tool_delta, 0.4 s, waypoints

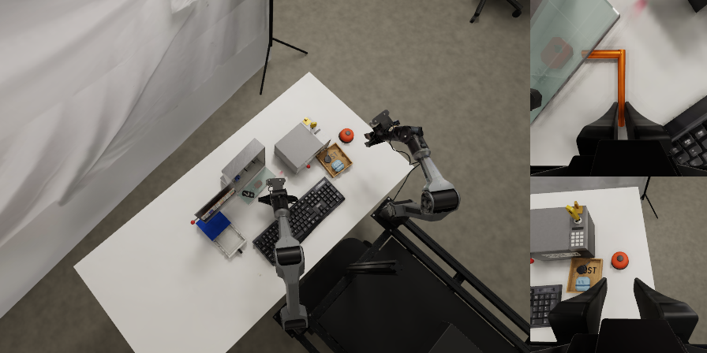R 429 1234 549, -32 86 41, 80 1 60, 39. L 40 1422 303, -1 99 14, 100 1 1, 9. Camera 1434, -1 96 28, 100 1 0

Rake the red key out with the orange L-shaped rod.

R500500500500500500501 L551500502504504466491
